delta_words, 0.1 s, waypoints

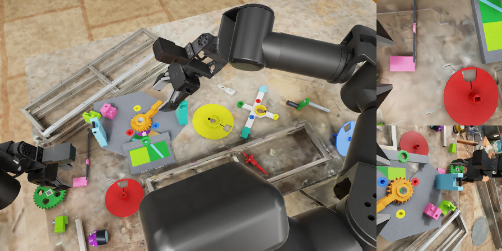R -76 611 456, -67 73 -14, -26 -6 96, 65. L -372 807 303, 27 96 8, 13 5 -99, 52. Camera 877, 0 86 52, 100 0 0

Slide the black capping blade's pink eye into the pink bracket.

R right 29 up 22 near 18 tipnear 1 cw 6 tipleft 2 open 15 L left 2 down 4 tipaway 0 close 1
